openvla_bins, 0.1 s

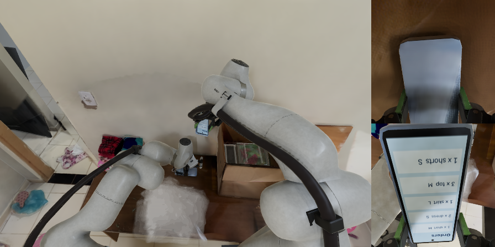R 78 18 909, -33 68 65, 94 22 25, 63. L 7 342 1395, 2 69 72, -8 72 -69, 63. Camera 1273, -3 -68 -73

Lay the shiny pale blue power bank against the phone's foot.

128 128 128 128 128 128 68 128 129 128 128 128 128 65
